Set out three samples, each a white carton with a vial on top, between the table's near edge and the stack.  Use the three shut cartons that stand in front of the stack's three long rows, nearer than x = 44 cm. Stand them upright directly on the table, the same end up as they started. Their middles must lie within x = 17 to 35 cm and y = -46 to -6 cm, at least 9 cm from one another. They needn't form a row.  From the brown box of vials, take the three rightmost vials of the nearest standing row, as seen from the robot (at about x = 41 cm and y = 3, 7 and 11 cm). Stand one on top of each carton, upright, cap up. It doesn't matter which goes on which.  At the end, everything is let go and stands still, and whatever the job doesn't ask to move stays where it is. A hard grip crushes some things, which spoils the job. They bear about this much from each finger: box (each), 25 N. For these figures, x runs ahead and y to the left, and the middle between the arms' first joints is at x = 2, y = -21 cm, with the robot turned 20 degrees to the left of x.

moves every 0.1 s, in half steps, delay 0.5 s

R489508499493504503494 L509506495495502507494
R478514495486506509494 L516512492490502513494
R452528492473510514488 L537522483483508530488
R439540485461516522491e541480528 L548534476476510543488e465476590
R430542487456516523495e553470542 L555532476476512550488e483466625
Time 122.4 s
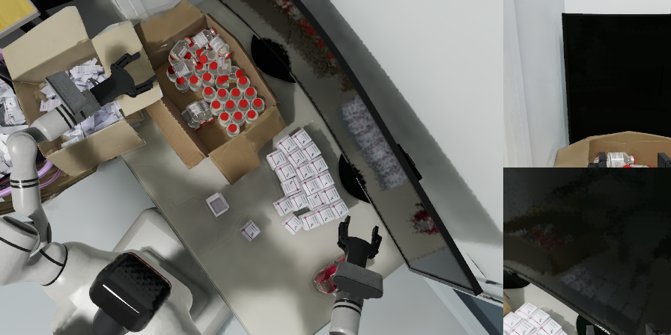C585 R565791244526557578594502467062e509780165 L438789336575525561563502422062e375784235

R435542481454516519500 L546532481478512552488
R432540486455516521500 L553528480475514549488
R429542486455518524500 L555530479472512548491
R426542488455516524500e549448545 L553528480474512547500
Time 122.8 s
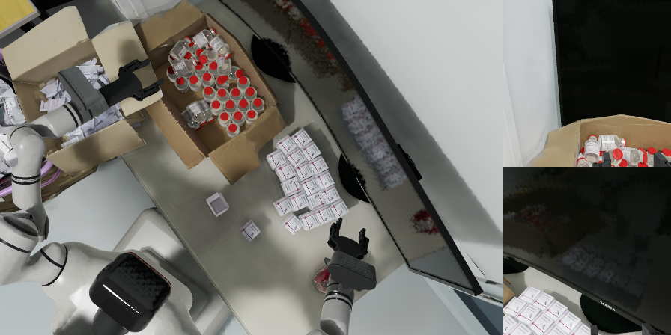C585 R558796242525571566591507459051e512779169 L444794333572543554561499420050e374782242

R429540486455514524500 L553530480474512547500
R442544485462512520500 L553542480479510538500
R441552494470512517500 L559550478486508524500
R452548501482506510500e496498514 L543552480492504512500
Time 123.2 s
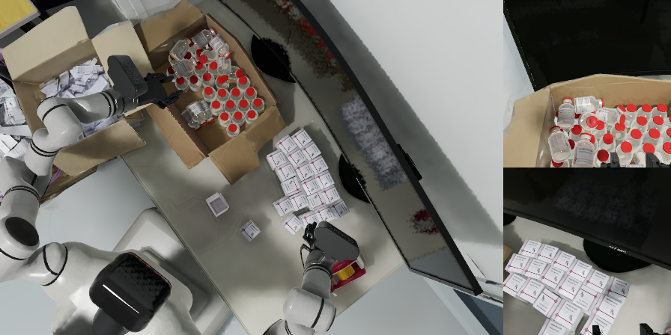C585 R542807238517592535582506444049e520773181 L454803327554576536554501416034e380773269

R467538507e507500489 L531540485
R491520502 L513522494
R499506498 L505508496
hold
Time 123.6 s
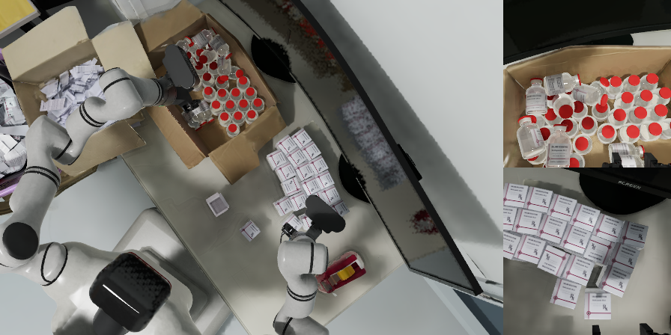C585 R528817235503600504574501433049e525766190 L465813322530594517548501412031e400760284

hold
hold
R507520505500502500500
R510538510
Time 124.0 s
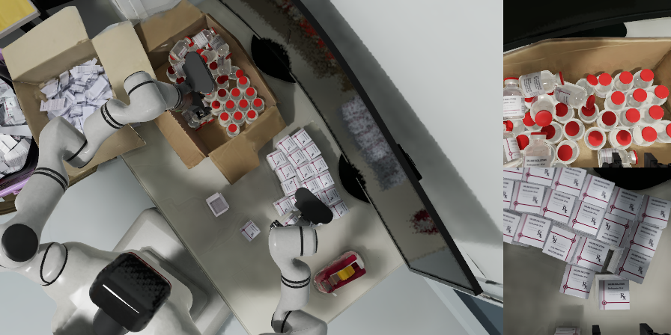C585 R522823236500600499573500432049e524766191 L470819320527595515547500412031e406760283

R512554508500504500500
R509560511e502506483
R510540510e508498491
R513514513
R509504511
R503500507
